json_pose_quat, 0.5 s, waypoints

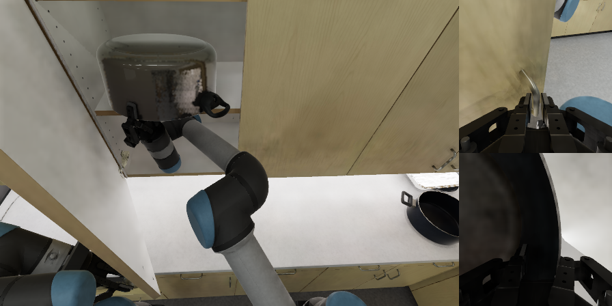R 387 225 747, -17 9 98, -89 42 -19, 17. L 80 259 441, -10 -71 -70, -99 14 0, 14. Camera -61 19 1074, 67 -3 -75, -2 -100 2
{"right": {"position": [0.387, 0.225, 0.747], "rotation": [0.841, -0.084, -0.048, 0.532], "gripper": 0.017}, "left": {"position": [0.080, 0.259, 0.441], "rotation": [0.295, 0.603, -0.697, 0.254], "gripper": 0.014}}

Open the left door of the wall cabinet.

{"right": {"position": [0.388, 0.226, 0.740], "rotation": [0.842, -0.077, -0.047, 0.533], "gripper": 0.000}, "left": {"position": [0.080, 0.259, 0.440], "gripper": 0.013}}
